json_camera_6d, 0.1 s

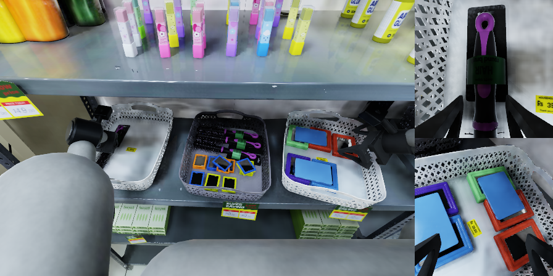R 400 10 574, -37 1 93, 69 -67 29, 86. L -339 19 711, -4 15 99, 99 15 2, 43. Base. Camera 547, 0 -70 -72
{"right": {"position": [0.400, 0.010, 0.574], "rotation": [-0.623, -0.743, -0.243, 0.686, -0.669, 0.285], "gripper": 0.086}, "left": {"position": [-0.339, 0.019, 0.711], "rotation": [0.145, -0.977, 0.154, 0.989, 0.149, 0.016], "gripper": 0.043}, "base": [0.000, 0.000, 0.000]}

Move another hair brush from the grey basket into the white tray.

{"right": {"position": [0.400, 0.010, 0.574], "rotation": [-0.623, -0.743, -0.243, 0.686, -0.669, 0.287], "gripper": 0.087}, "left": {"position": [-0.339, 0.021, 0.711], "rotation": [0.143, -0.977, 0.157, 0.989, 0.147, 0.016], "gripper": 0.044}, "base": [0.000, 0.000, 0.000]}
